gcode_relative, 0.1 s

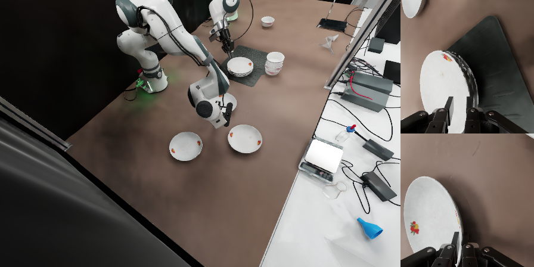R 504 -549 30, -17 59 -79, 21 -76 -61, 7. L 341 -95 84, 59 -31 -75, -69 30 -66, 21. Camera 850 -1139 860, -36 42 -83, 83 55 -8

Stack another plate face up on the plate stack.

T1 G91 G1 X-0.3 Y-0.2 Z4.6 A0.0 B0.1 C0.0 S0.3
T2 G91 G1 X1.2 Y13.3 Z6.9 A0.3 B1.0 C0.8 S21.5
